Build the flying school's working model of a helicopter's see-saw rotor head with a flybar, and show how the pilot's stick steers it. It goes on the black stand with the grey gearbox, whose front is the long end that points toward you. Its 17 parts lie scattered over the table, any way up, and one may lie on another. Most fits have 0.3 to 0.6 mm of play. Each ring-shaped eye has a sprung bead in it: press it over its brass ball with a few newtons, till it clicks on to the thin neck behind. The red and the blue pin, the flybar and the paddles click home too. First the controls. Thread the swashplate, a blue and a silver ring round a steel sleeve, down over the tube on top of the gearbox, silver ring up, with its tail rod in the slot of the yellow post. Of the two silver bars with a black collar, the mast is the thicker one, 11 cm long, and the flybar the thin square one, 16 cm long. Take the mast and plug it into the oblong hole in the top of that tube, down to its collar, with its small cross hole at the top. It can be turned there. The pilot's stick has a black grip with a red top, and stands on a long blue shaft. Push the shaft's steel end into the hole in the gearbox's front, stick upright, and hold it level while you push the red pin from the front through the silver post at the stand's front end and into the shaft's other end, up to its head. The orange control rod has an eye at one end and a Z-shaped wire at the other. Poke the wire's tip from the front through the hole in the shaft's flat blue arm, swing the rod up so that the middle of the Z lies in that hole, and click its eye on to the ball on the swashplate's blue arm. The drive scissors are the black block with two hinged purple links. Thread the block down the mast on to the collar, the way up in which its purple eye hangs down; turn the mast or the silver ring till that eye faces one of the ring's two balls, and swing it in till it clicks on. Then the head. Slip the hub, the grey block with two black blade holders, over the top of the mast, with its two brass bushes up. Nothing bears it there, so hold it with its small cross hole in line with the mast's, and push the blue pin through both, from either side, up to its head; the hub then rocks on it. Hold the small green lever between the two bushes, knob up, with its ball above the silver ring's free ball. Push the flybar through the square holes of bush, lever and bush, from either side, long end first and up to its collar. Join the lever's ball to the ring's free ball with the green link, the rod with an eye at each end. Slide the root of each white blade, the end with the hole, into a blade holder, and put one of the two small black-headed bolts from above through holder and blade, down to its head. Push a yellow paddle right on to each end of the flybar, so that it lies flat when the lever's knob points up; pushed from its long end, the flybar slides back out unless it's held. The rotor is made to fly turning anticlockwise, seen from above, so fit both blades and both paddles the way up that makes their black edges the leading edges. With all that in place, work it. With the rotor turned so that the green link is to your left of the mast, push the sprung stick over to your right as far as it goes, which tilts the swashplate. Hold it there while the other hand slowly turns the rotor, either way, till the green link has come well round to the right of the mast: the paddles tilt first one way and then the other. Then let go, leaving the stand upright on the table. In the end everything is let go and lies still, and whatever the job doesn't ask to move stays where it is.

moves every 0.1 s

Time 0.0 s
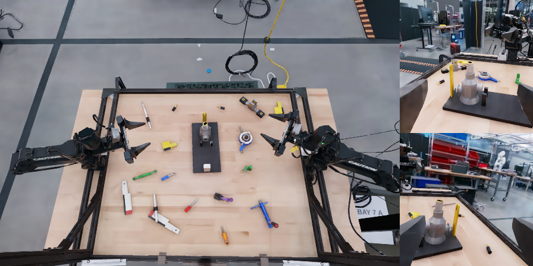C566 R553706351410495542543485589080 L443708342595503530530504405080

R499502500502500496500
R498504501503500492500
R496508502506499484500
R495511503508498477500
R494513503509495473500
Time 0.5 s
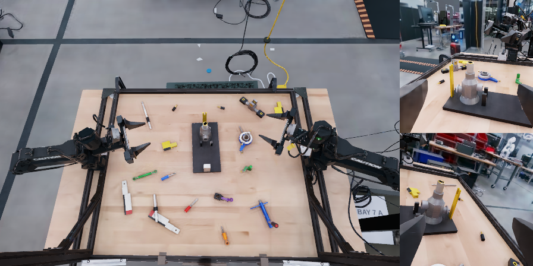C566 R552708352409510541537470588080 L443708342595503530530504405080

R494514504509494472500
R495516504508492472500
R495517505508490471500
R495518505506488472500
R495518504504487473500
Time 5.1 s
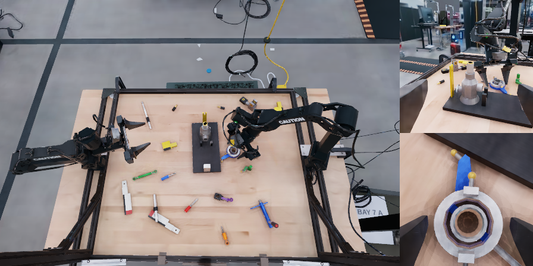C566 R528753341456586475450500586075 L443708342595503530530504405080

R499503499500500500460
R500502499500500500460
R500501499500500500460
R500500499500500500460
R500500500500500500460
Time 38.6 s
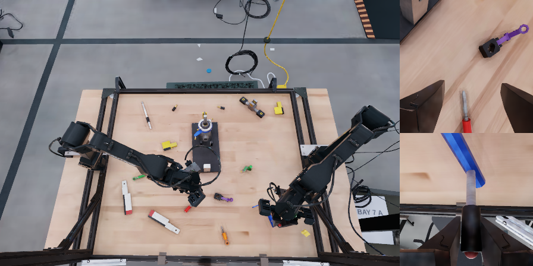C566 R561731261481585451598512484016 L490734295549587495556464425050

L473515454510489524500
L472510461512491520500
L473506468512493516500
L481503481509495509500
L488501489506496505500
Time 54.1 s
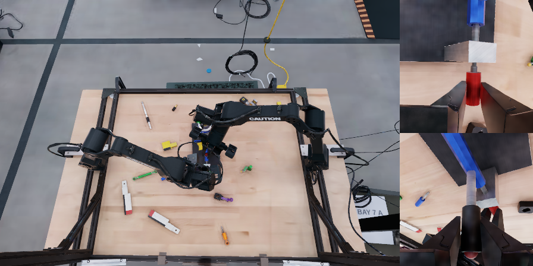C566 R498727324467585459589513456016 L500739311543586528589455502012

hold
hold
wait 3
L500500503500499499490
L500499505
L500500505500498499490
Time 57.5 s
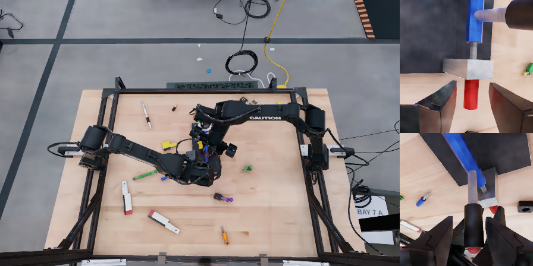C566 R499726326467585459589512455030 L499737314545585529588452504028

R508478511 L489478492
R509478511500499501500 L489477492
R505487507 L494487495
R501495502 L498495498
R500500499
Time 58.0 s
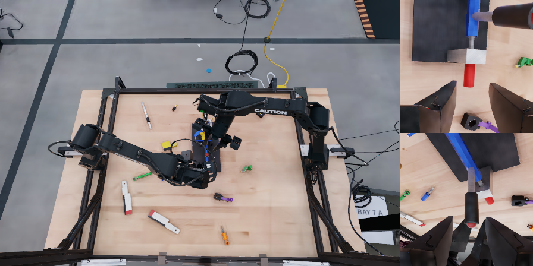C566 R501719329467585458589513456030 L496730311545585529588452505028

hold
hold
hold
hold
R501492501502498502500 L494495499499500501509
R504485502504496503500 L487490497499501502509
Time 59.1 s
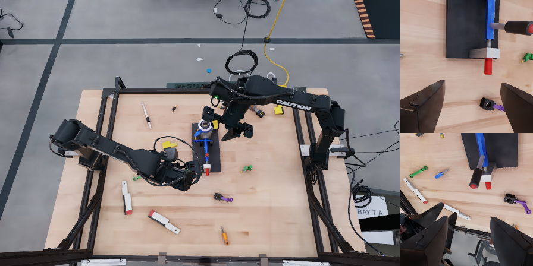C566 R509696332458585467591537480039 L481719309542587527590456500049

R527452505514487511500 L489491499507511502500
R529456504514489510506 L496495499511517504500
R529458502514489510500 L498497498514522504500
R525468501512491507505 L499497498516526505500
R522475502510493506500 L499497497517526505500
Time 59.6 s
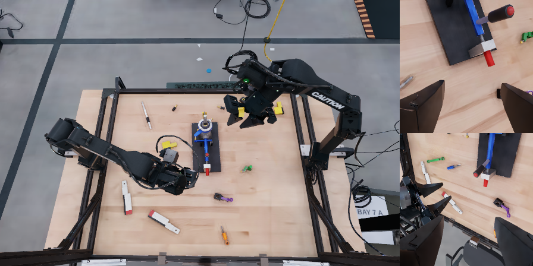C566 R522675334450583477585553506047 L478717308546583530586467461050

R514484499506495504500 L499497498517525505500
R509490498503496502500 L499496497518526505500
R502499493500496500500 L499496498518525506500
R498503490498496500500 L499496498519525506500
R492509480495494498500 L499497498519524506500
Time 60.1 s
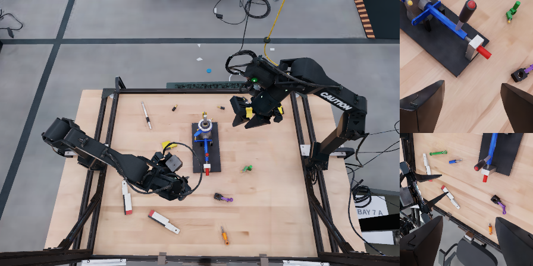C566 R524673331449582475582555514048 L478716306552578534561494421050

R488513472493492497500 L499496497519525506500
R487518461491489495500 L499496497520524507500
R486521454489488494500 L499496498520524507500
R489522450488487493500 L498496497520523507500
R491523449489487492500 L498496497520523507500
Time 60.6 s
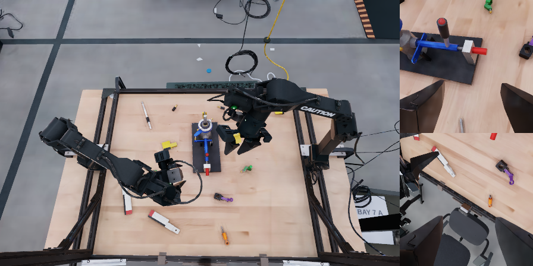C566 R518682309464580452584550521048 L477714305558573536522529407050

R496522449489487492500 L498496497521523507500
R499522448489488492500 L498495498521522506500
R503523449490488491500 L498495498522522507500
R506522448490488490500 L498495498522521507500
R510522449491488489500 L498496498523521508500
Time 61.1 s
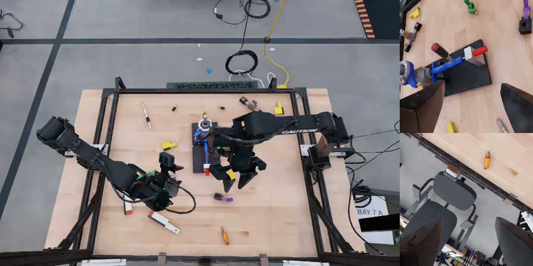C566 R520693283488573433585542531048 L476712304563567539482562423050

R513521449491488489500 L498496498523521508500
R516521453492489489500 L497496498523520508500
R517520455492489489500 L497494497523520508500
R516517463494491491500 L497496497523520508500
R515514469495493492500 L497496498524519508500
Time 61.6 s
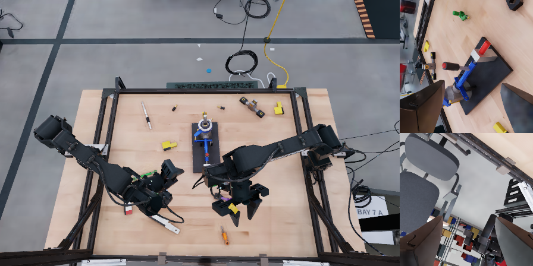C566 R527701263512565425585532541048 L475710303568561541453579460050

R509513480498497494500 L497496498525518508500
R504514488501499495500 L497495498525518509500
R495520496505502495500 L496495498523517509500
R490526500508505495500 L496495498523516508500
R484536502512509495500 L497497498517512505500
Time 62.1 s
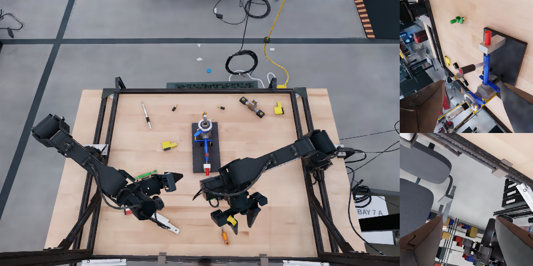C566 R527712257517567428589521541048 L473707301573553543436576514050

R481543504514512494500 L498498499511508504500
R479549505516514493500 L499499500505504502500
R478551507517515493500
R480547508515514494500
R483542507513513496500
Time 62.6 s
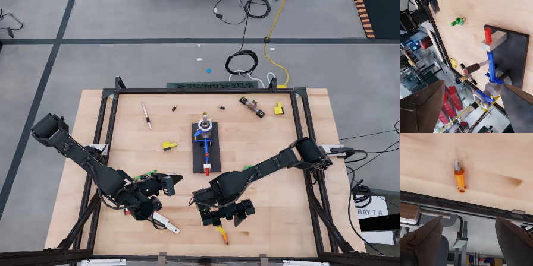C566 R518735260510583445597503522048 L473707301574552542436573523050

R489528505509509497500
R494518504506506498500
R496507502502502500500
R499503501
hold
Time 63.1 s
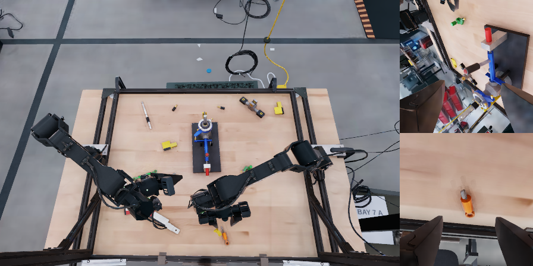C566 R516741262508587451599500516048 L473707301574552542436573523050

hold
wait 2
R501505498501498500488
R500508496501496500488
R500515491501491500486
R499519488501488500492
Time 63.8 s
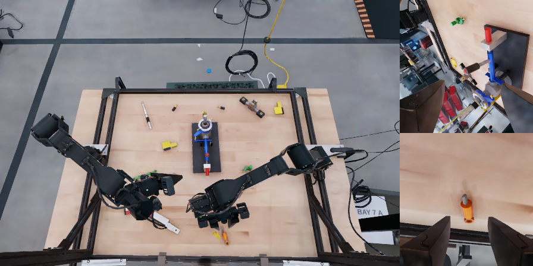C566 R515745259512587453597499524032 L473707301574552542436573523050

R499520489501489500495
R500518489501492500500
R500513492500496500500
R501510494
R501507497
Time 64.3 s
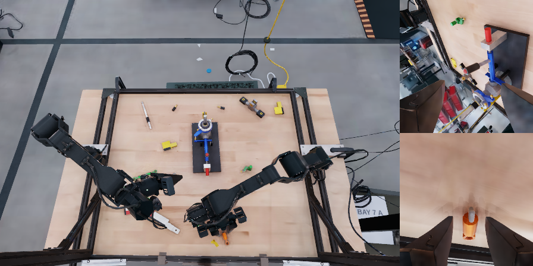C566 R516753255517588455594499534030 L473707301574552542436573523050

R501505498
R501502499500500500470
R501501499500500500470
R500500500500500500483
R500501500500500500487
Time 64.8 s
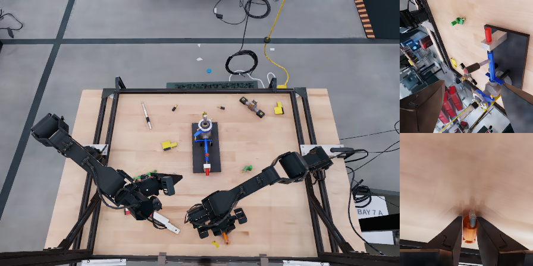C566 R516754255517588455594499534013 L473707301574552542436573523050

R500500500500500500487
R500500500500500500487
R499495503
R499491506
R497482510
R496476512
R497480510
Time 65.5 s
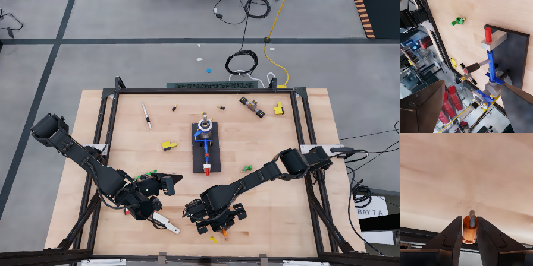C566 R515747259517588455594499533013 L473707301574552542436573523050

R497485508
R498492504
R499496501
hold
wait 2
R499497506501502502490 L504505497500500499500
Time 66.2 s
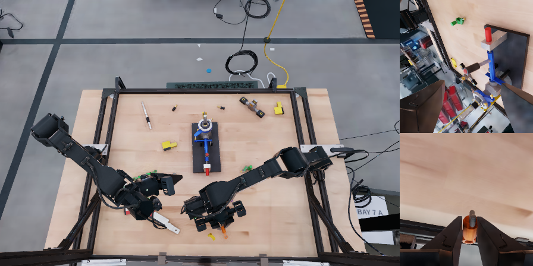C566 R514744260517588455594499533013 L473707301574552542436573523050

R497493511502503504490 L508510494501501498500
R495487524504507508490 L514519489502504494500
R493482534505510511490 L518527486503505492500
R494481539505511513490 L517530487503505491500
R496481538505511512490 L514529489504505491500
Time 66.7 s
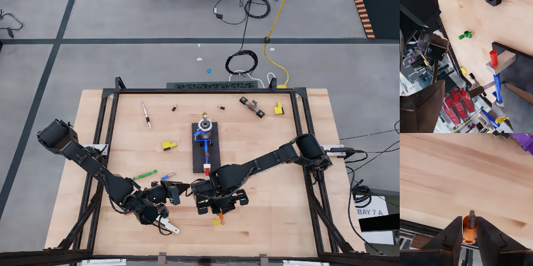C566 R512736274496592460597513521013 L480718296582541539446579529050

R497486532504510510490 L509526493504504491500
R496490527504509509490 L505524496504504492500
R490495524504509509490 L502516498502503494500
R485497524503510510490 L500511500502502496500
R478499529504512512490 L500504500
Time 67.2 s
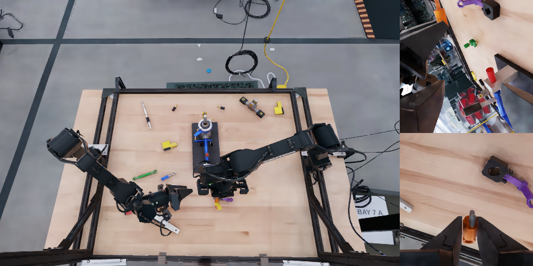C566 R508733286477592467596527508013 L482727294588531536457583536050

R473499532505514513490 L500502501
R474498532505514512490
R476497531504514512490
R484498521502509508490
R491499513501506505490
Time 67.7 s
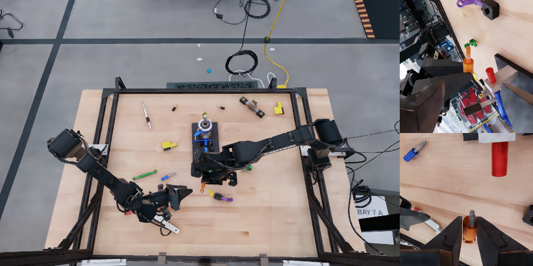C566 R496732301453586482588546490013 L482727294588530536457583537050

R496499506500502502490
R499500502
hold
hold
hold
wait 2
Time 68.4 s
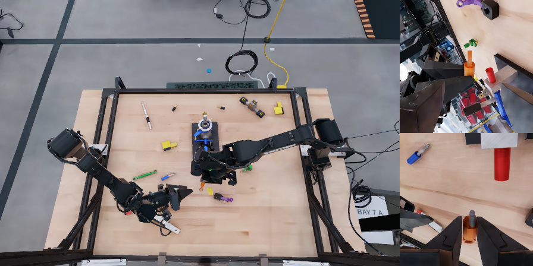C566 R495732301452586482588547489013 L482727294588530536457582537050

L504501501499499499486
L508502502499499499486
L515504505499499499485
L518505506500500500492
L515504505
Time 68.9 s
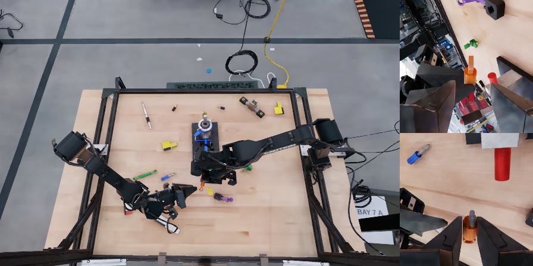C566 R495732301452586482587547489013 L488729296588530537457583535030

L512502504
L510503503499500499500
L510502503
L508501502
L505500501
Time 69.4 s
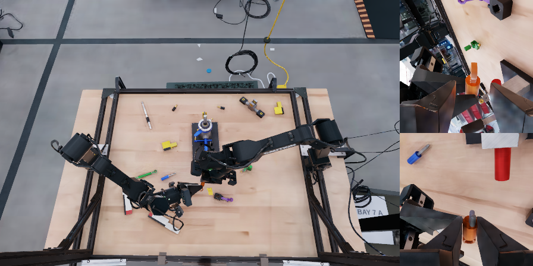C566 R495732301452586482587547489013 L492730298588530536458584534030

L503501501
L504501501
L505501502
L505501502
L504501502
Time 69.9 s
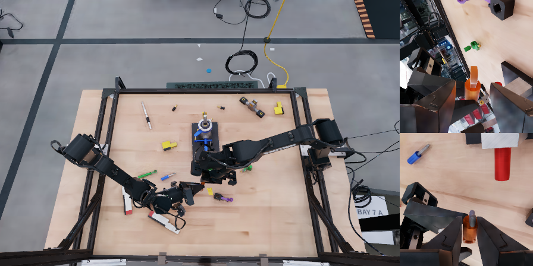C566 R495732301452586482587547489013 L494731299588530536458584534030

L504500501
L502500500500499500470
L501500500500499500470
L500499500500500500482
L500500500500500500488
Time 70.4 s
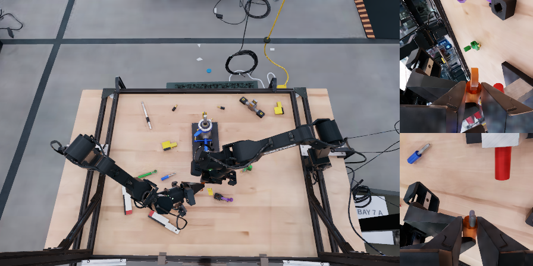C566 R495732301452586482587547489013 L495731299588530537457584534013

L500500500501500500488
L500499500500500500488
hold
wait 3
R500500500500500500517
R500500500500500500517
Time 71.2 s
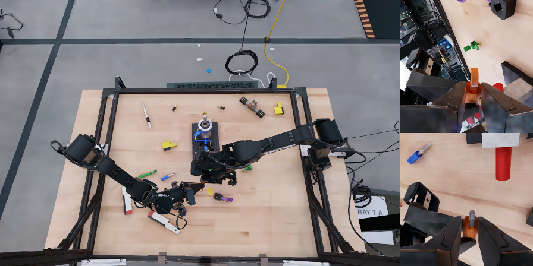C566 R495732301451586482587547489021 L495731299588530537457584534013

R500500500500500500514
hold
hold
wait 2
R506490502
R512482504
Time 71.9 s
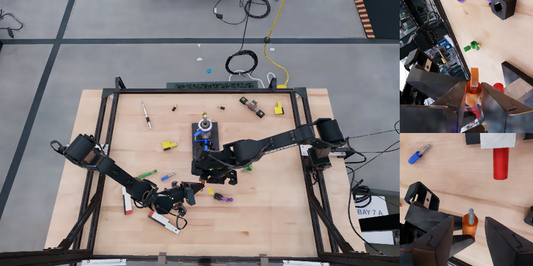C566 R497730302452586483587547489029 L495731299588530537457584534013

R514477505
R515477505
R508485503
R502495501
hold
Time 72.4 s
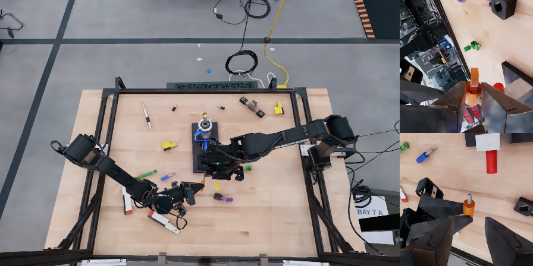C566 R501723304451586483587547489029 L495731299588530537457584534013

hold
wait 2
R501501504503498502511 L497502507499498503490
R502501508505495504511 L494504514499497505490
R504501519510490508516 L485507528497493510490
R506502526514485511511 L479509536495490513490
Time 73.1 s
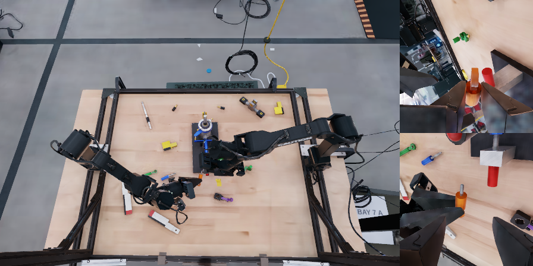C566 R502723309447583485584554502045 L491732306582539542448580529013

R508503530518483513516 L477509537495489513490
R510503531520483514511 L477508532496490511490
R512503530521483513516 L485506525496491508490
R514504529522484512511 L493506522495492506490
R515504527523485511516 L503507524492491503490
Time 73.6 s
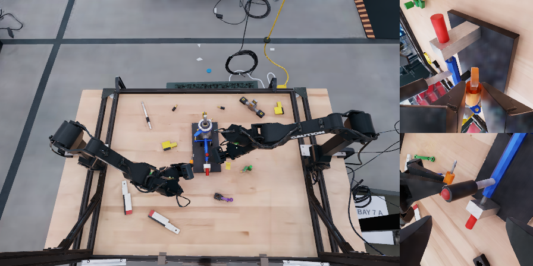C566 R507725324432573493563563546070 L483736321567554551432572512013

R516504526523486511511 L508509527491490502490
R512504523522488510506 L510511529490489502490
R509505521522489508500 L509511529490489502490
R502505517524489507500 L506508522493491501490
R498505516526488507500 L503505513496495501490
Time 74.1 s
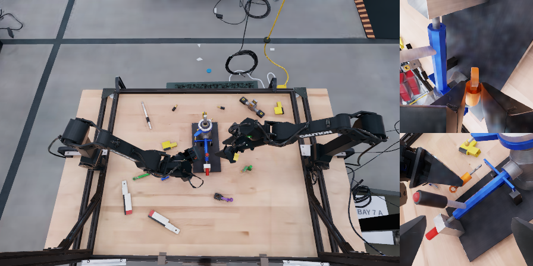C566 R511727334422563502542549577078 L487740334557563553430571490013

R496505515527488507500 L501502504
R497505516527490506500
R498505514526491505500
R498504514525492504500
R500502511518494503500
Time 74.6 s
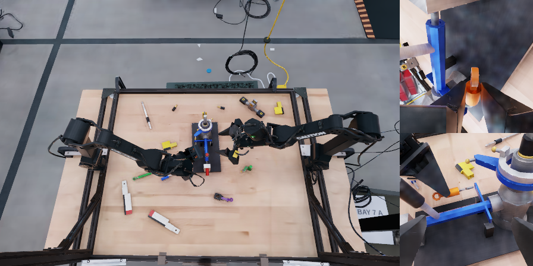C566 R509729341414550512519509598078 L487741335556564553430570489013

R501501507512496502500
R500501503506499501500
hold
hold
hold
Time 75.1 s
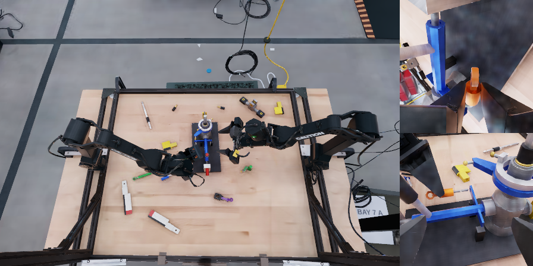C566 R509729343413548514517501599078 L487741335556564553430570489013

hold
L500501499
L500501499500499501490
L501500500
L500500501
L500501505
L500500505
